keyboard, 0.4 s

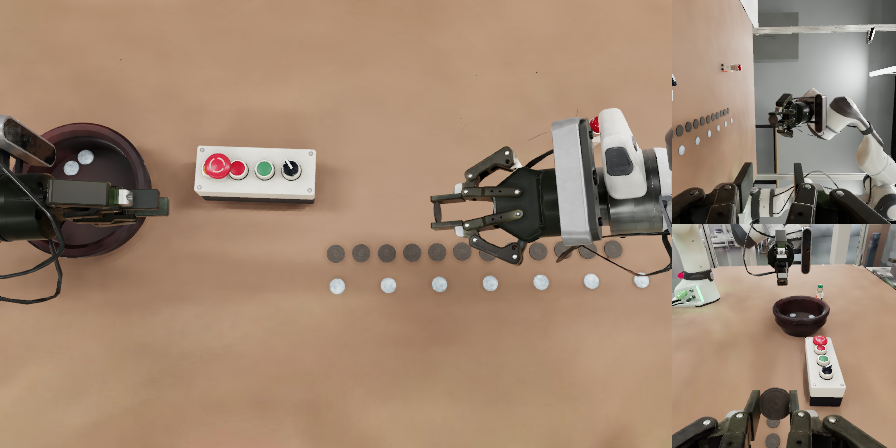R 139 660 138, -89 45 0, 0 -1 100, 28. L -194 635 141, 100 0 4, 0 -100 -1, 38. Camera 892, 2 98 18, 100 -2 0

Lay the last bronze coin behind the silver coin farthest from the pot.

R> d46 f11 s1 l6 x28 L> a5
